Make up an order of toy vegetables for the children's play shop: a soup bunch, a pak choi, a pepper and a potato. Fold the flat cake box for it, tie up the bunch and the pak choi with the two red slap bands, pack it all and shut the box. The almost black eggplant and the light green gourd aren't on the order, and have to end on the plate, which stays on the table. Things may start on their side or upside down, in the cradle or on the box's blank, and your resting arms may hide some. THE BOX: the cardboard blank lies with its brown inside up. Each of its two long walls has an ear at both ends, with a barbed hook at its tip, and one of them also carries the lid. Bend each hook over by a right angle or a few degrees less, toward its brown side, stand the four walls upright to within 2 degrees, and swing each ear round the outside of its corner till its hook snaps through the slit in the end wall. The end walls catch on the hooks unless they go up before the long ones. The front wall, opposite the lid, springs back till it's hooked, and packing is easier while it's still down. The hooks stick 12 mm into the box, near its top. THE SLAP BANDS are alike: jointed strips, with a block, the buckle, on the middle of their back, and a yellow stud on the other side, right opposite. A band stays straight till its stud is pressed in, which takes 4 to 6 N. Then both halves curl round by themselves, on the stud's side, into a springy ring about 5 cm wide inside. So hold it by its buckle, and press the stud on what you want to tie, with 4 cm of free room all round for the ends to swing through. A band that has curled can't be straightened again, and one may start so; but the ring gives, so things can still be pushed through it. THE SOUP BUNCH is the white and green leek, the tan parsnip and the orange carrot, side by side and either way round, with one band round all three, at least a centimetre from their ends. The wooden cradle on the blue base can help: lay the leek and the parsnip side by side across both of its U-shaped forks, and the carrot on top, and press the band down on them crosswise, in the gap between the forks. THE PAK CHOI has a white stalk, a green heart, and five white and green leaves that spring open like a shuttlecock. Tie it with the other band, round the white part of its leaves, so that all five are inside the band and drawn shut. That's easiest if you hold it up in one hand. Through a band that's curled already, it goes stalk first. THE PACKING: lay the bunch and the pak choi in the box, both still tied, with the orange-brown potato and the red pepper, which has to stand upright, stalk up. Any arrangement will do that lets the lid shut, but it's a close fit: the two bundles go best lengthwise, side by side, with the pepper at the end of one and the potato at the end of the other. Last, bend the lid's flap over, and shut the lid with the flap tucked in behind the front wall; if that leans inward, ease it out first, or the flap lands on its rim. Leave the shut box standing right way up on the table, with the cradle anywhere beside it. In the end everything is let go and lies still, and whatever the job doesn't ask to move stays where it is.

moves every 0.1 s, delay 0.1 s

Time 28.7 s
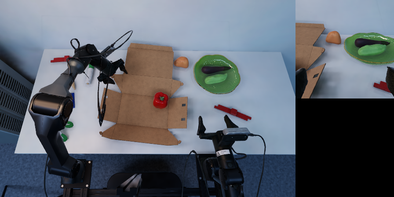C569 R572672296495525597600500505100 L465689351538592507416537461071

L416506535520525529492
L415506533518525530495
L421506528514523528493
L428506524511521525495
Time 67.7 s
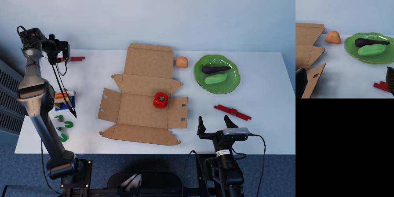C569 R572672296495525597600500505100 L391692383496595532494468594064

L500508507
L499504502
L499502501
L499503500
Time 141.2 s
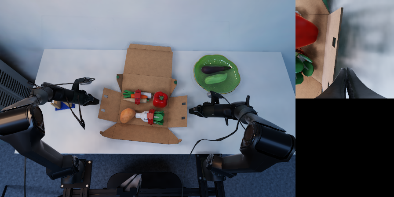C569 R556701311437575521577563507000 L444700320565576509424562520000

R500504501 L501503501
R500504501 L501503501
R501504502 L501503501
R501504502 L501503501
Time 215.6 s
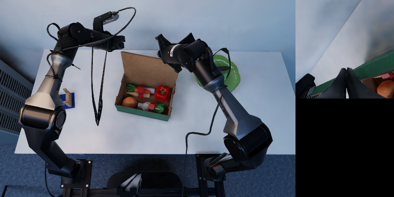C569 R515641349468577555555563445000 L479646363555574540417553515000

R501506496
R501508495499501499500
R502512494
R503515493497500497500
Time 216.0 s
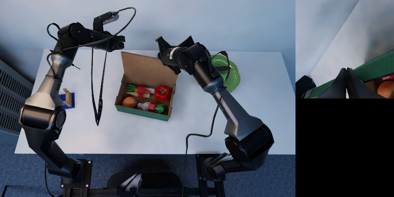C569 R515642348468576556553564444000 L478647363555574539417553515000

R502517492497499497500
R502517492497499497500
R503517492497499497500
R503519491496499496500
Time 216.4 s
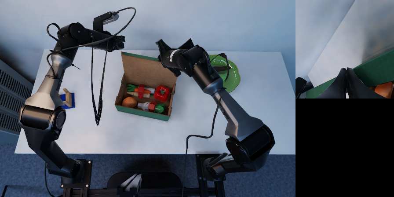C569 R516644348468577556554563444000 L478646363555574540417553515000

R503522490494500495500
R504526488493500495500
R504529488492500494500
R504531487491499494500
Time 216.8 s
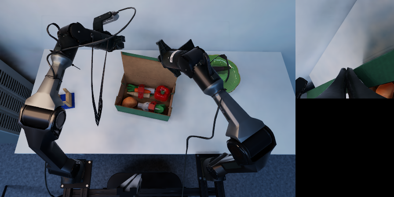C569 R516644348468575557553564444000 L478646363555574540417553515000

R505533486490499493500
R505533486490499493500
R505533486490499493500
R505532486490499493500
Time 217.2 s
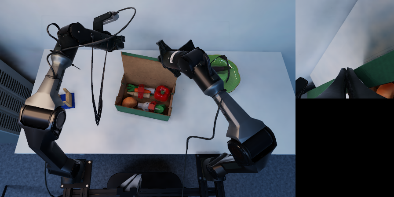C569 R516644348468575558552565445000 L478646363555574540417553515000

R505532486490499493500
R504526488492499494500
R503520490493499495500
R501511494496499496500
R500502497498499497500
R502493500501497498500
R504485503504496498500
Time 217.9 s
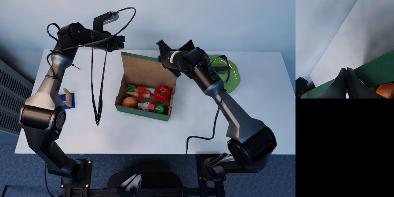C569 R516644347468576557554564444000 L478646363555574540417553515000

R519485504507490493500
R536485506509485489500
R549490503510481485500
R553496499510479483500
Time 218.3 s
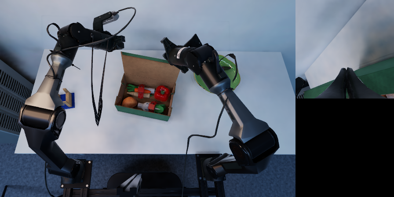C569 R526641350468575558566562457000 L478646363555574540417553515000

R549506496509480484500
R544513497509481485500
R524517501507487491500
R508518507505492496500
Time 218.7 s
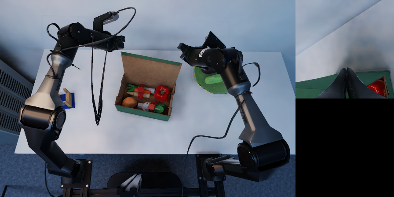C569 R541645350468576556582552476000 L478646363555574540417553515000

R499510506504497499500
R498504505503499500500
R499502503
R499501502
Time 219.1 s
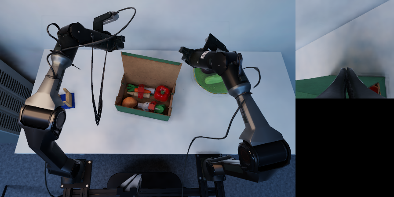C569 R541647351467575558583553480000 L478646363555574540417553515000

R499502501
R499502501
R499502501
R499502501
R499501501
hold
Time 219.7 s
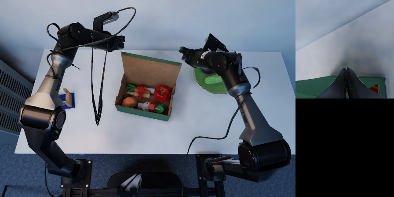C569 R541648351467574558583553480000 L478646363555574540417553515000

hold
hold
R499490500
R499480500
R489475496497500504500
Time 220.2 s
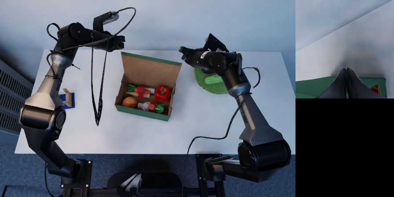C569 R540646351466574558582553480000 L478646363555574540417553515000

R479475491493501508500
R470483487489502512500
R463489485486502514500
R466496485487502514500
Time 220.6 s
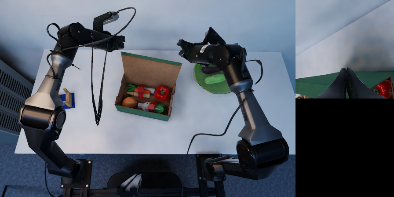C569 R533639349460574553576559474000 L478646363555574540417553515000

R470500487489501513500
R481506491493501508500
R489510495496500504500
R495510497497500501500
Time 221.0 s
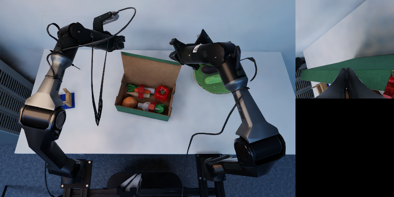C569 R526640346453574547570564468000 L478646363555574540417553515000

R498506498
R498501499
R498500499
R498500499
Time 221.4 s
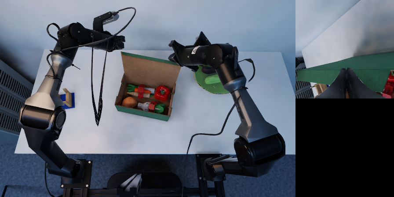C569 R525641346453575546570564467000 L478646363555574540417553515000

R498500499
R498500499
R498500499
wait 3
R499504498
R499509497
R500512496499500500500
R501511496499500499500
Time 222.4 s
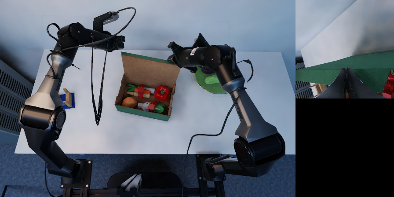C569 R525644345453576545569563466000 L478646363555574540417553515000

R502508495499499498500
R503511493497498497500
R503515491496498496500
R504518489495497496500
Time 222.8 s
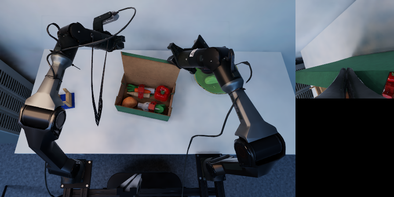C569 R525644346453575546569564466000 L478646363555574540417553515000

R504522488494497495500
R505525486492497494500
R505527486491497494500
R506529485490496494500
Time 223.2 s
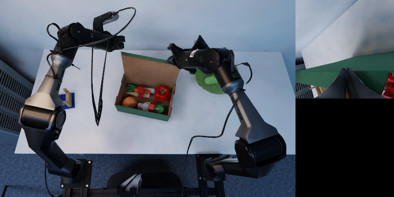C569 R525644346453574547569565467000 L478646363555574540417553515000

R506528485490496494500
R506528485490497494500
R505528485490497494500
R505528485490497494500
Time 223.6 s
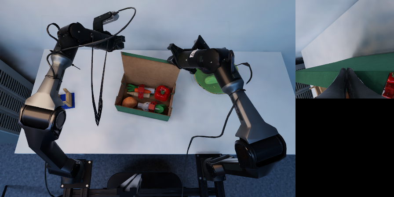C569 R525644346453574547569565468000 L478646363555574540417553515000

R505523487491497495500
R504517489492498496500
R503508492495498497500
R501500495497499499500
R500493498498500500500
R500488501500500501500
R501490501
R501493501
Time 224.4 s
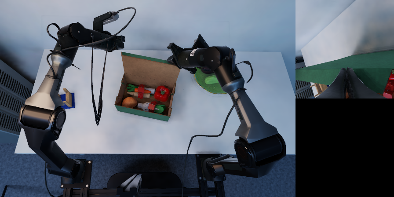C569 R525642345452575546569565467000 L478646363555574540417553515000

R501497500
hold
hold
hold
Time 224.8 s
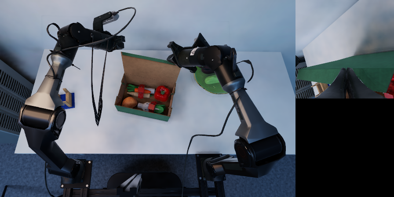C569 R524642345452575546569565467000 L478646363555574540417553515000

hold
hold
hold
hold
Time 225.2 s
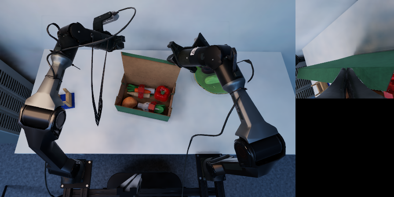C569 R524642345452575546569564467000 L478646363555574540417553515000

R501505498
R501509496
R502514494498500498500
R503513493497499497500
R503514491496498496500
R504519489495498495500
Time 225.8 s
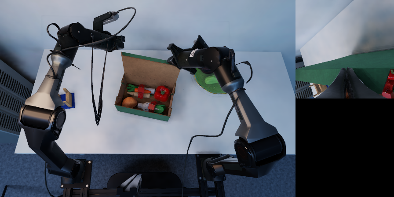C569 R525644345453576545569564466000 L478646363555574540417553515000

R504522488493497495500
R505525486492497494500
R506528486492497493500
R506530485491497493500
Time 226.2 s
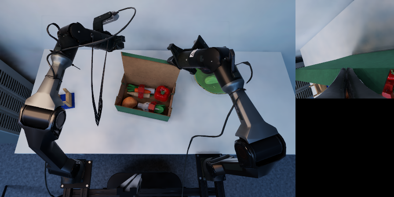C569 R525644345453576545569564466000 L478646363555574540417553515000

R506532485490497493500
R507534484490496492500
R508536482489496491500
R509538481488496491500
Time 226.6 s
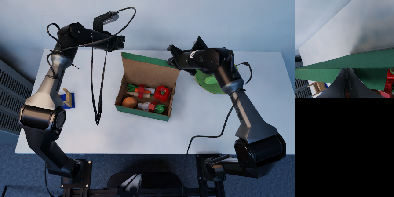C569 R525645344453576545570563467000 L478646363555574540417553515000

R510541480486496490500
R511544479485496490500
R511543479485496490500
R510542480485496490500
R510541480486496490500
R510541480486496490500
R509537482487497491500
R508531485489497493500
R505522490493498496500
R502514495496499498500
R501505498499500500500
R499496502501501502500
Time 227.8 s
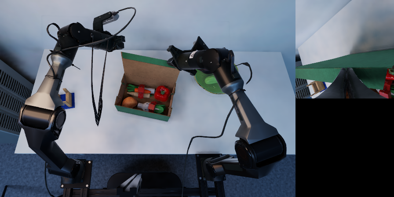C569 R525645344453576545571563467000 L478646363555574540417553515000

R499491502501501502500
R499485503502501502500
R499487502
R500493501
hold
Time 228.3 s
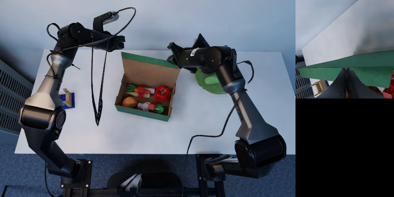C569 R525642345452575546570564468000 L478646363555574540417553515000

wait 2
R510499502503500496500
R519498504506500493500
R532498507509499488500
R540497509512498484500
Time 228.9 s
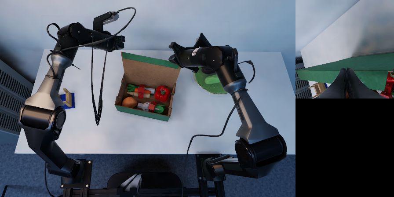C569 R529642346456576548572562470000 L478646363555574540417553515000

R538502510513498484500
R534508511513498485500
R520514509510498490500
R510516508506499495500
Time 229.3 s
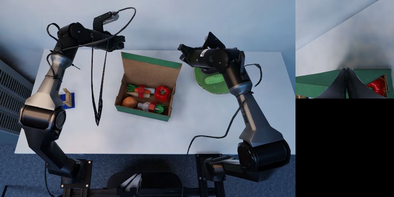C569 R539646349466576555581553477000 L478646363555574540417553515000

R503509505504499498500
R502502503503500499500
R501499501503500499500
hold
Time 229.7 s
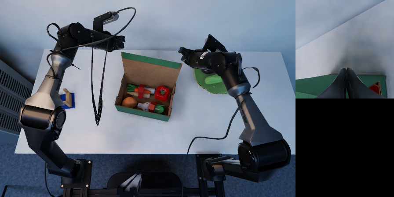C569 R540648350466575557582553479000 L478646363555574540417553515000

hold
R500498500
R500498500
R500497500
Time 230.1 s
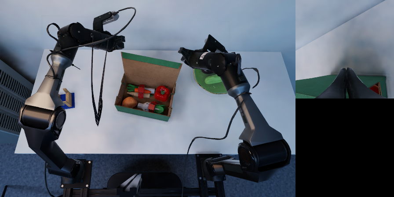C569 R540649350467575557582553479000 L478646363555574540417553515000

R500497500
R500497499
R496503496500499499500 L502505495499501501500
R493509492 L504511489
R491511480498499499500 L501513477498502502500
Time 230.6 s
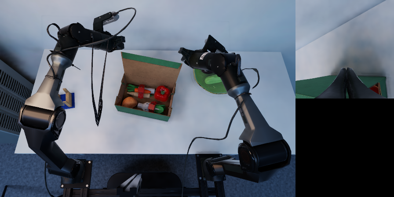C569 R540650350467575557582552478000 L479648361554575539417553515000

R490510469496499499500 L497512469497502502500
R490507462497499499500 L494509462497503502500
R489508457497499499500 L494510458497503501500
R489512456497499499500 L494514457497503501500
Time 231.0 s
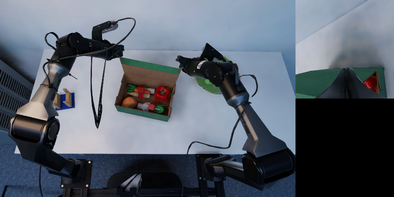C569 R537651340467576556583552478000 L476649351553576538416552515000

R489515457497499499500 L495517457497503501500
R488519460496498500500 L497520459496504501500
R488521461496498500500 L498523460495504500500
R488525464495497500500 L500527462495505500500
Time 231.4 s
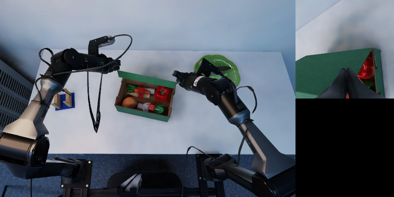C569 R534656327467578553583551477000 L474654338552577536415550515000

R487528465494496500500 L501530463494505500500
R487532468494496501500 L502533466493505500500
R487534470494496501500 L503535468493505500500
R488537473494496502500 L503537471493505500500
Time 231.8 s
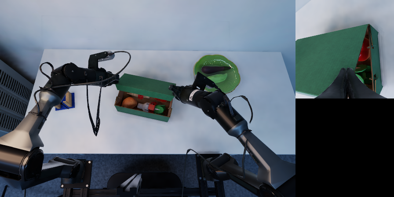C569 R531665317465580548583550477000 L473663328553580530415551515000

R488539475494495502500 L503539474493505500500
R491536480494496501500 L503536479494505500500
R492533482494496501500 L502532483494504500500
R494529485494496500500 L502528487494504500500
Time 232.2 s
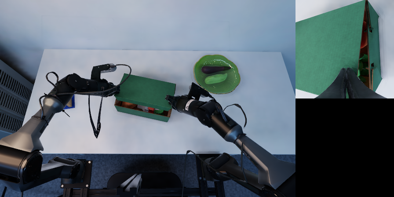C569 R529674312461581545583552478000 L473673322554581525416551516000

R495528487494496500500 L502527488494503501500
R496528487494496499500 L501527489494503501500
R497529488494497499500 L501526490494503501500
R499529487494497498500 L500526490494503501500
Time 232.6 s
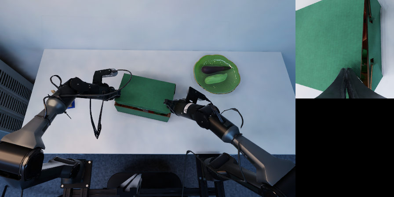C569 R527680310459581542583553480000 L473679320553582522415551517000

R500528486493497498500 L500526490494503501500
R502527483491497496500 L498523489494503502500
R505526481490497495500 L497521489494503503500
R507525479489497494500 L495519489495503503500
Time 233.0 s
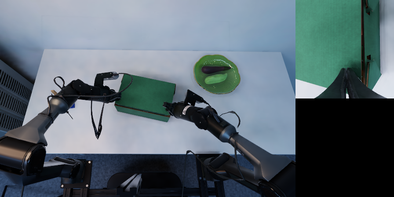C569 R527684308458582539583552479000 L472683319553583520415550516000

R508526477488496493500 L494519489495504504500
R508525477488496493500 L494518489495504504500
R508524477488497493500 L494517491495504504500
R508522479489497494500 L495515492496503504500
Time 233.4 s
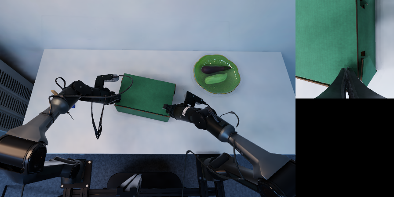C569 R527686307459584537584550479000 L472685318552584518415549517000

R508522479489498494500 L495515492496503503500
R507522479489498494500 L495515492496503503500
R507522479489497494500 L495515492495503503500
R507517482490498495500 L496510493496502502500
R506511484492498495500 L497505494496502502500
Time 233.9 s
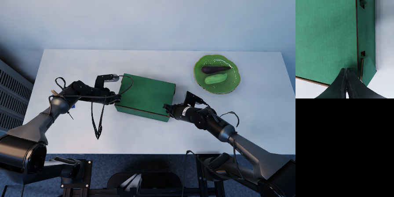C569 R527686307459584537584550479000 L472685318552584518415549518000

R504500489494498497500 L499495497497501501500
R501489496497499499500 L502485500497500499500
R499478503500500501500 L505476503498498497500
R497468511505501503500 L507468506500498495500
